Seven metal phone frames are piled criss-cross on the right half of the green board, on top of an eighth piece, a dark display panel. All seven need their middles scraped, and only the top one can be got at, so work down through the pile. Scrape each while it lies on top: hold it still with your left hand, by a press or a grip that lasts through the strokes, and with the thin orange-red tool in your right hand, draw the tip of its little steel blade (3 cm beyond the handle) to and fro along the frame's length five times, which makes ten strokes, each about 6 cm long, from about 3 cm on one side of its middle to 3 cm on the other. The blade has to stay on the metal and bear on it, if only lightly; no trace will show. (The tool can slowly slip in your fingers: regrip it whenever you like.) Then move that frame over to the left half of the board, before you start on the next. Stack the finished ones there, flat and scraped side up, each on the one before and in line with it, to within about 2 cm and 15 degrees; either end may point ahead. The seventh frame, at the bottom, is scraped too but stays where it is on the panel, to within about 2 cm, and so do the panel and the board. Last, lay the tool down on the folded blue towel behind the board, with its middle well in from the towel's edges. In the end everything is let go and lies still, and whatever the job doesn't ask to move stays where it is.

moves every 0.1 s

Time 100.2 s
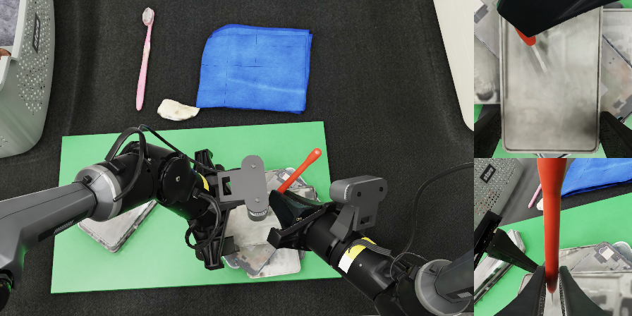C567 R505694318437536569572560534010 L491706311533594502510499400076

R493501498
R520501501
R528501502
R537501502
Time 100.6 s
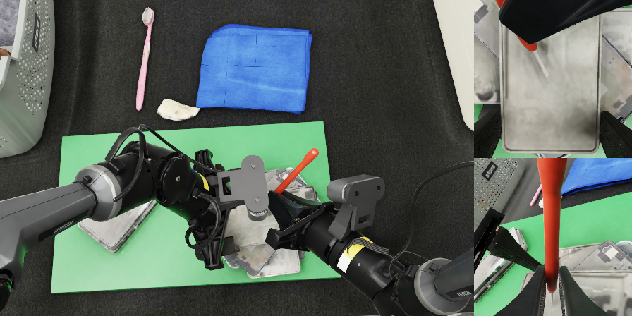C567 R507695318436536568572560535010 L491706311533594502510499400076

R543500503
R539500503
R510500500
R482500497
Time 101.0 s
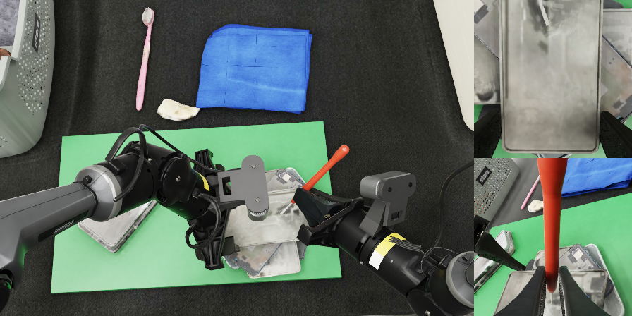C567 R515695319437536569572561534010 L491706311533594503510499400076

R475499498
R466501497
R460501496
R464501496
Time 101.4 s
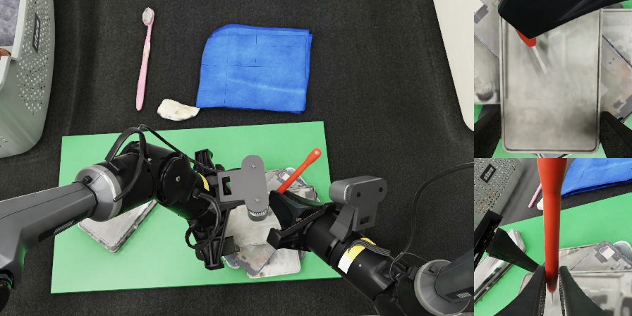C567 R507695318437536569572560534010 L491706311533594503510499400076

R493500499
R520501501
R528501502
R537501503
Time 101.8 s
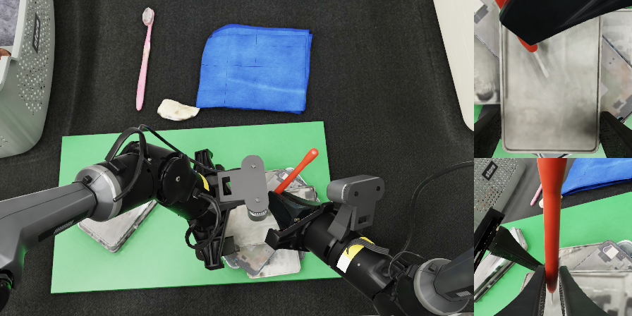C567 R507695318436536568572560535010 L491706311533594503510499400076

R543500504
R539500503
R510500499
R483500497
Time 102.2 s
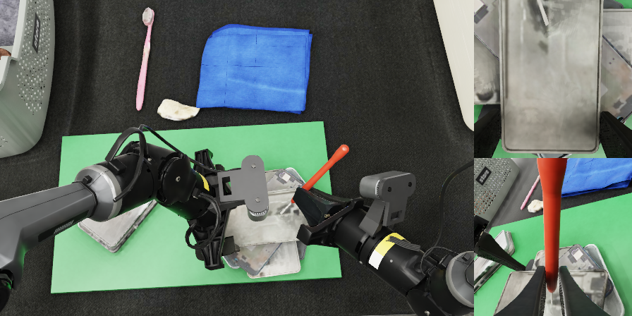C567 R515695319437536569572561534010 L491706311533594503510499400076

R475499497
R466500497
R460501496
R464501496
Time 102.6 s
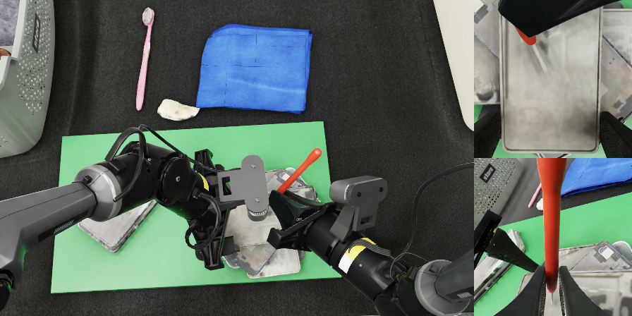C567 R505695318437536569572560534010 L491706311533594503510499400076

R492500499
R516501501
R527501502
R523500501
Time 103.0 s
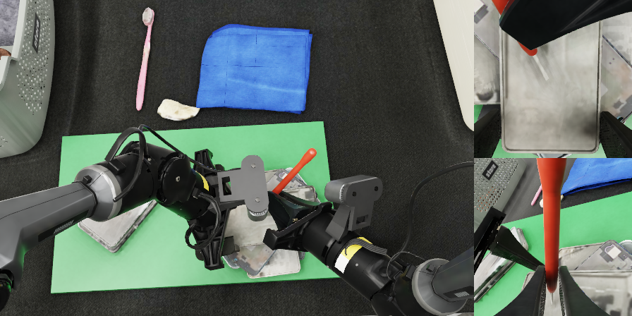C567 R506695318436536568572560535010 L491706311533594503510499400076

R523500502
R522500502
R522500502
R520500502
